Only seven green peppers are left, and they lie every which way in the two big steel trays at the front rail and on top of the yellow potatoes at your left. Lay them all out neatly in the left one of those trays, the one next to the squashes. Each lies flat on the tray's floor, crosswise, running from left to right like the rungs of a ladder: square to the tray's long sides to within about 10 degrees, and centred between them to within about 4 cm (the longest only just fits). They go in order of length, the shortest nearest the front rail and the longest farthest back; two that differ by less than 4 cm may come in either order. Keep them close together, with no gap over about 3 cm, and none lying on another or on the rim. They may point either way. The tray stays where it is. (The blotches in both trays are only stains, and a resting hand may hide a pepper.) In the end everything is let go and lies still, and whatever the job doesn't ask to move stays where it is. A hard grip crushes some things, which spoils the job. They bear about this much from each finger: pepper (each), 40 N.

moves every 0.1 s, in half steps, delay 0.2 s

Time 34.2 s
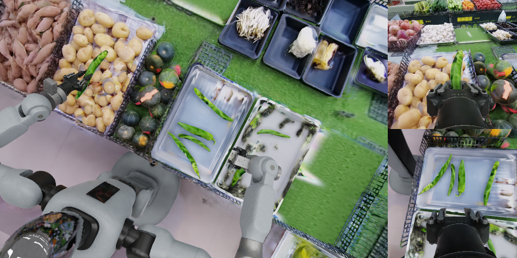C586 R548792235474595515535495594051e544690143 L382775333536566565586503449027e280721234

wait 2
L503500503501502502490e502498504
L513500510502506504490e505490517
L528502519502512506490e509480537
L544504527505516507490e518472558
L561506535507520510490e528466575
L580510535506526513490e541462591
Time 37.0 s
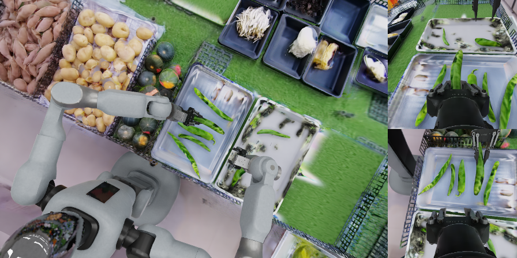C586 R548792235474595515535495594051e544690143 L518808276564576488462517409026e383721293

hold
L500502496
L500502496
L500502496
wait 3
L504542505e510526493
L509634511500498500490e528584479
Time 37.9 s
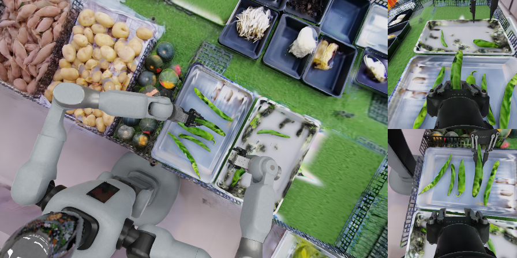C586 R548792235474595515535495594051e544690143 L518809276564576487461517409026e386725292

L501716506500498504490e537630460
L485696500501498506490e528614460
L489592505e511552480
L501514513
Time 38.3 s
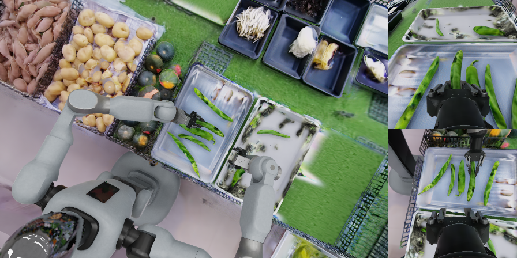C586 R548792235474595515535495594051e544690143 L518841274563577486460517410026e389737288

L503498512
L503498512
L503498512
L503498512
L500498511
L500498511
L500498511
L500498511
L499500509
L499500507
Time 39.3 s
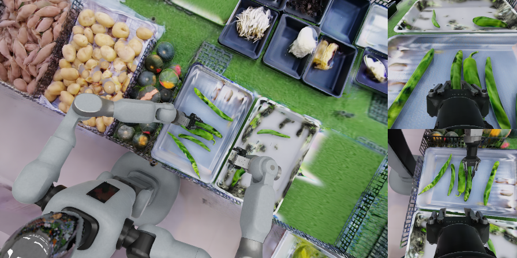C586 R548792235474595515535495594051e544690143 L519843275563576487461517410026e391742286

hold
hold
hold
hold
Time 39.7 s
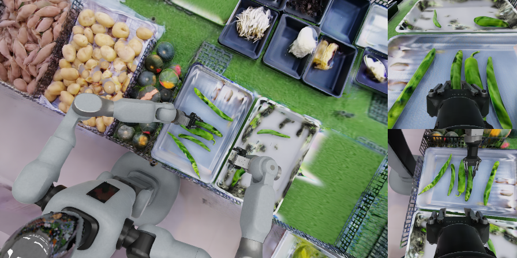C586 R548792235474595515535495594051e544690143 L519843276563576487461517410026e390742286

hold
L499500498500500500515
L499500498500500500515
L501498497500500500512
L502496495
L504466494
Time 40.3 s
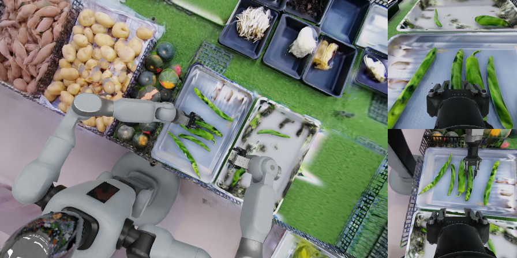C586 R548792235474595515535495594051e544690143 L518843277563577488462518409039e390741287

L501438493
L486408504
L467400510496500502500
L451400519497500503500
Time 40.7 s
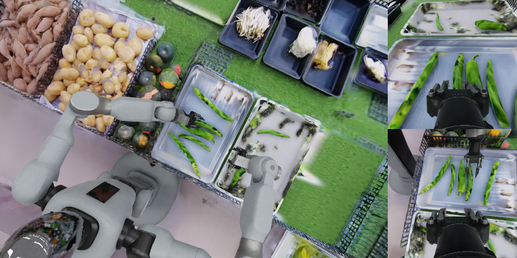C586 R548792235474595515535495594051e544690143 L517833277563577488462518409039e386736289

L445406519497502503500
L435414521498502505500
L433416527498502505500
L430418526497502503500e438416512
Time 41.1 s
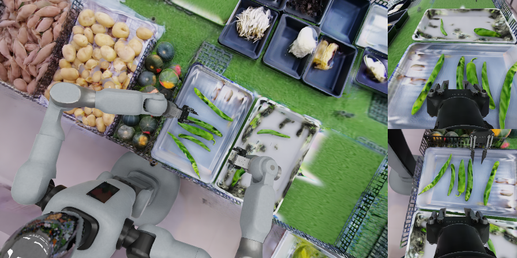C586 R548792235474595515535495594051e544690143 L505814284560579487462515409039e375723294

L428422529497500503500e439412504
L423428533499500507500
L422430531499500507500
L425428532
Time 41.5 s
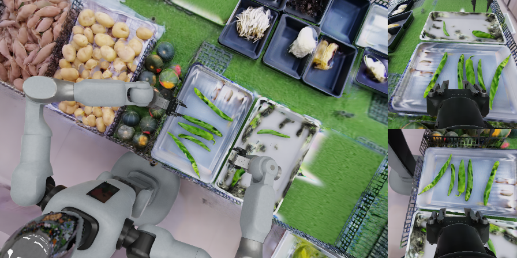C586 R548792235474595515535495594051e544690143 L491798290558581486461512408039e361708296

L423432533498502505500e439430485
L432442529498500505500e455430482
L443448529500500504500
L464476513
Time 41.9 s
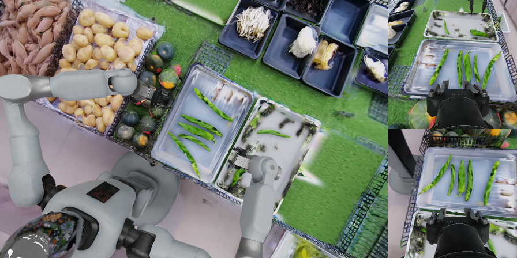C586 R548792235474595515535495594051e544690143 L476784298555582485461510408039e350698294

L488494503
L498504494
L498504496
L498504496
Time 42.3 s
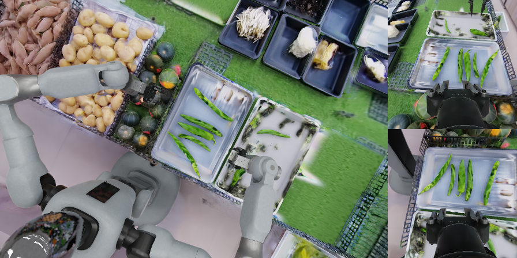C586 R548792235474595515535495594051e544690144 L472780300554583485461509408039e346693292

L498504496
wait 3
R504502514500504500500e500494515
R514510553499514498500e503482553
R523524605501524491500e504476605
R519546655502528488500e500484652
R497574686502530488500e491506687
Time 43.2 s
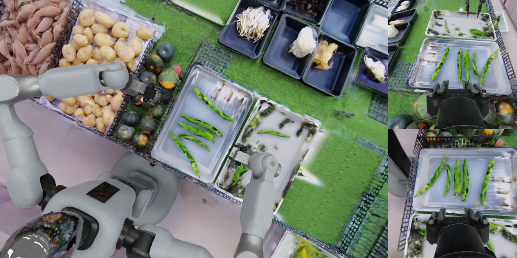C586 R550794246477596519544493590051e544689156 L472781299554583485461509408039e346693292

R466606700502530490500e476538702
R428628688501526493500e461566693
R404634657500522496500e453584668
R401616614499516498500e452580627
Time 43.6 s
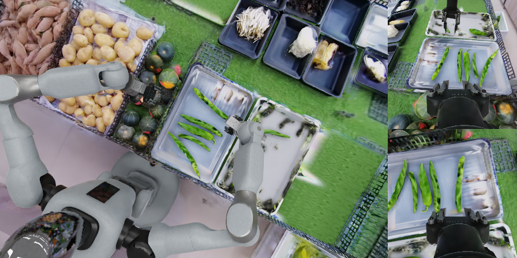C586 R544813285488596525562487577051e540693188 L472781299554583485461509408039e346693292

R431578567498510501500e465556576
R472532527e483526531
R499504509
R503498503
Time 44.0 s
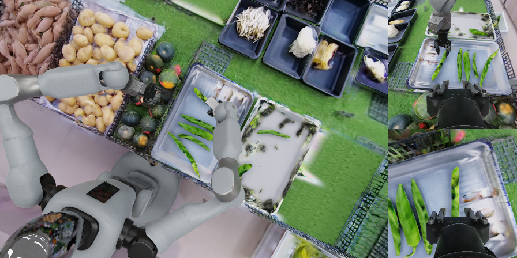C586 R530829300490596525568488572051e534703208 L472781299554583485461509408039e346693292

hold
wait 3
R500520504e496512511
R498560510e483536527
R496576506e479544533
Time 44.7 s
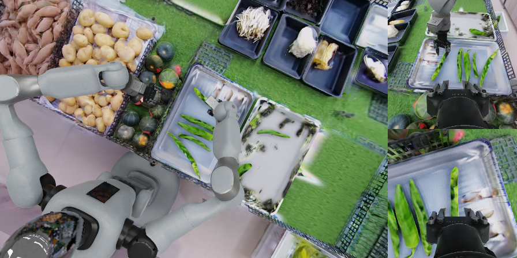C586 R531830301490596526569488572051e533706209 L472781299554583485461509408039e346693292

R497548499e488526518
R503514501
hold
hold
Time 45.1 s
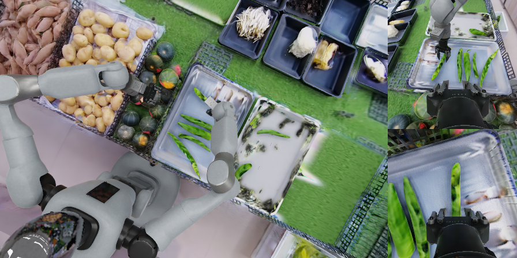C586 R530839302490596525569488572051e531710213 L472781299554583485461509408039e346693292

hold
R498502501500500500460
R500502500500500500460
R500502500500500500460
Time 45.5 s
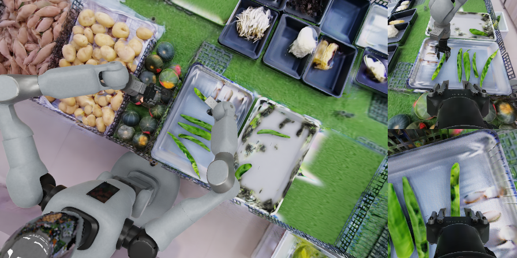C586 R530839302490596525569488572041e531710213 L472781299554583485461509408039e346693292

R500500500500500500476
R500500500500500500478
R500500500500500500478
R500476500502500499478
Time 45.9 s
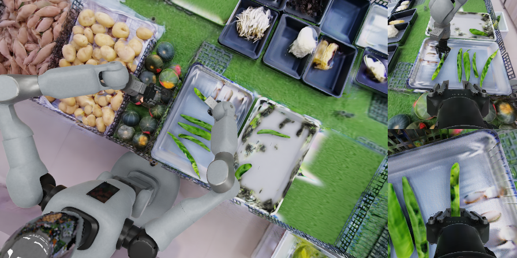C586 R530839302491596525569488572023e531709212 L472781299554583485461509408039e346693292

R500450500
R494432487e508440479
R487432475500498500490e510434472
R490462476
R495488489
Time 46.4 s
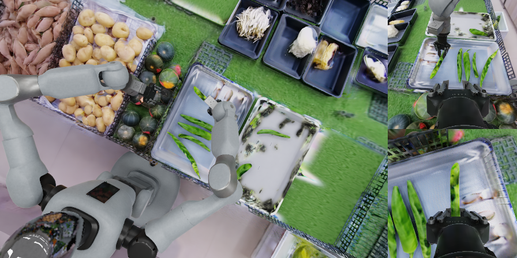C586 R529828300491596526568487572023e532703210 L472781299554583485461509408039e346693292

R499502494
R502502495
R503502497
hold
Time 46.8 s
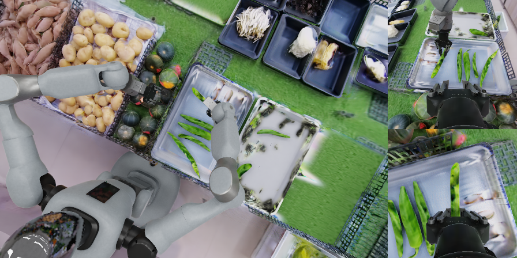C586 R528827299491596526568487572023e532699208 L472781299554583485461509408039e346693292

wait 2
R490534476498486494490e498506505
R466594430494460492490e496522511
R445612408491452495490e495528513
R460568437493474499490e497518508
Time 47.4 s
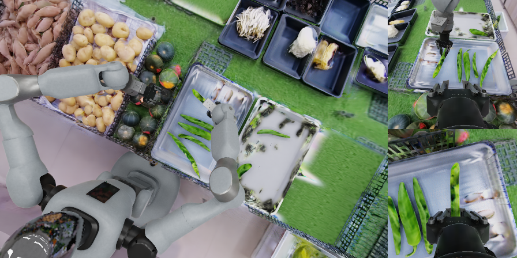C586 R527834295492597525558484580023e532700209 L472781299554583485461509408039e346693292

R487516484497494499490
R491504495
R493504494
R494504496
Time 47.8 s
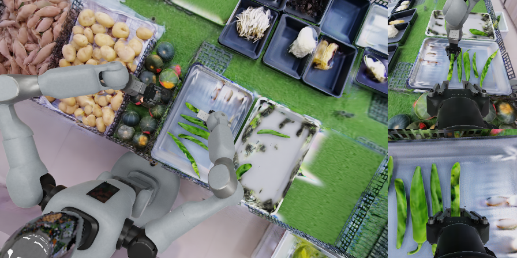C586 R523842287490597521548486586023e532703210 L472781299554583485461509408039e346693292

R494504496
R494502496
R494502496
R495502498
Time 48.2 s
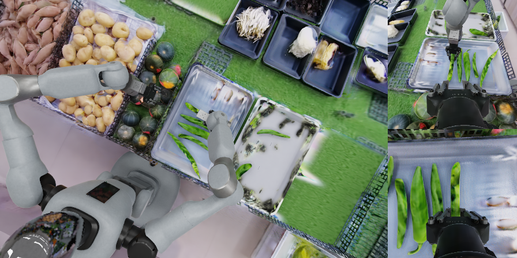C586 R522842287490597520548487587023e532703210 L472781299554583485461509408039e346693292

R497502497501500502514
R497500497501500502512
R497498499500500500510
R507492506
R507462506
R504434505
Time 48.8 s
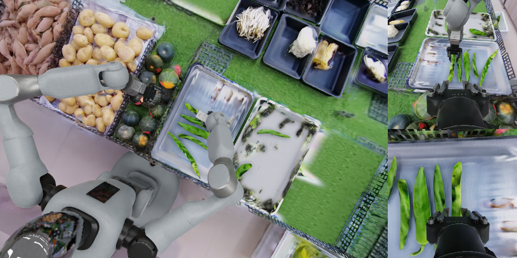C586 R521843286489597520548488587033e532701209 L472781299554583485461509408039e346693292

R495410489500508500500
R482402464498514501500
R467406444496516502500
R460410437494520501500
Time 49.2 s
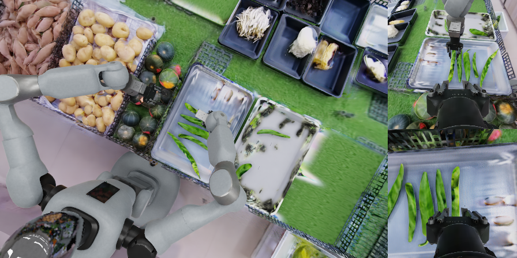C586 R519828282490598518552489584033e533692204 L472781299554583485461509408039e346693292

R461422439494518501500
R462432447496516502500
R479460472501508502500e490454476
R492482497e487470499
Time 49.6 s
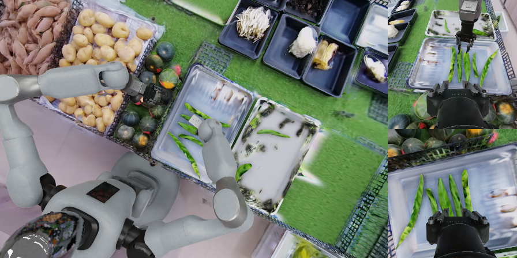C586 R512813268492599514564495577033e535681194 L472781299554583485461509408039e346693292

R510494502
R507496506
R505496507
R505496507
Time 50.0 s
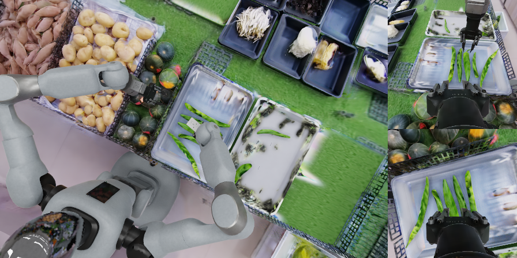C586 R510812267491599514564495577033e534677192 L472781299554583485461509408039e346693292

R505496507
R504496505
R503498503
hold
hold
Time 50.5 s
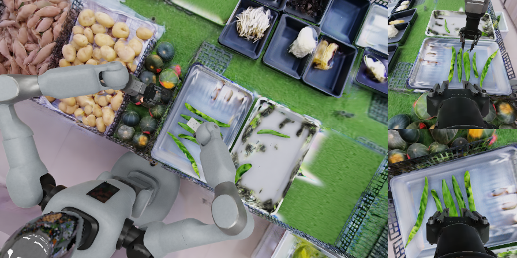C586 R511811268491599515564494577033e534677192 L472781299554583485461509408039e346693292

hold
R494510496e500504504
R477538477499504503500e502514510
R453576446496510506500e507528517
R435602415492512506500e509540520
R427610392489514505500e509546522
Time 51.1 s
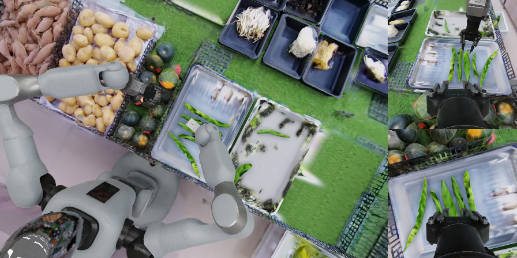C586 R508818265491598517567493574033e535680193 L472781299554583485461509408039e346693292

R428602378489516505500e507546521
R437588375488514503500e508542518
R453564390488512498500e506536515
R468538425491508499500e502524510
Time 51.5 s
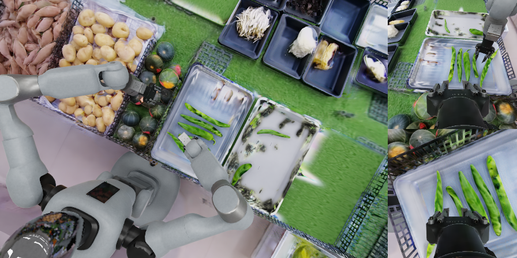C586 R496837245492599513576498565033e536687196 L472781299554583485461509408039e346693292

R480516463494502502500e500510504
R493504488
R496500495
R498502496
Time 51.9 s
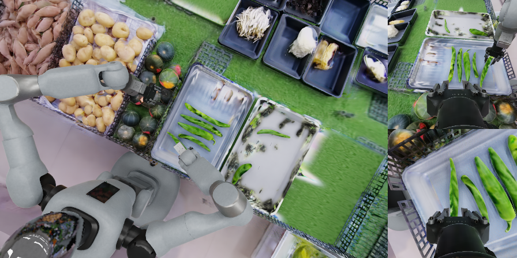C586 R493842236492599510578500563033e537691198 L472781299554583485461509408039e346693292

R498502494
R498500496
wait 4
R497518499499498498523
R497532499499498498523
R499528503500500500516
R501522506e483504531
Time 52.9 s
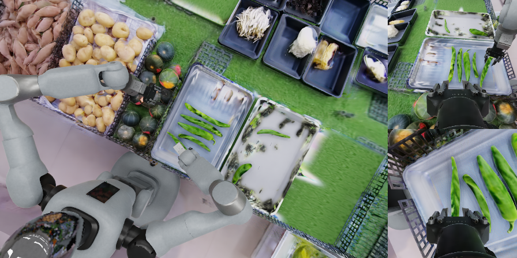C586 R492845235492599509577501563052e536692200 L472781299554583485461509408039e346693292

R501520508e480500535
R505520502
R505516502
R503514503
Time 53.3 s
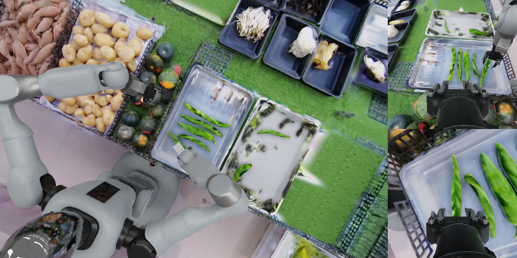C586 R492849236492599509577501563055e534694204 L472781299554583485461509408039e346693292

R502514504
R502516504e490508517
R500516504e490508517
R503510503
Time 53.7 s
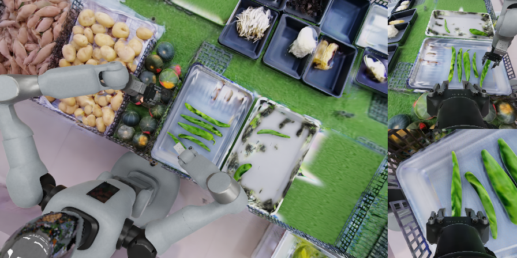C586 R491852236492599509577501563055e533696206 L472781299554583485461509408039e346693292

R503504503
R503500503
R503500503
hold
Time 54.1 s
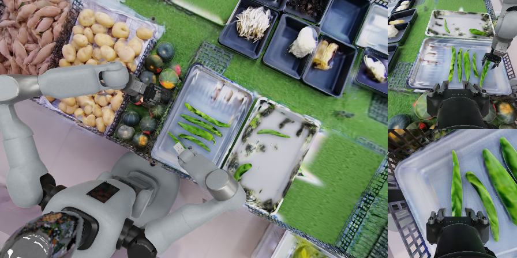C586 R491853236492599509577501563055e532697208 L472781299554583485461509408039e346693292

R503500501499500498460
R501502502499500498460
R501502502500498500460
R498500501500500500473
R500500500500500500475
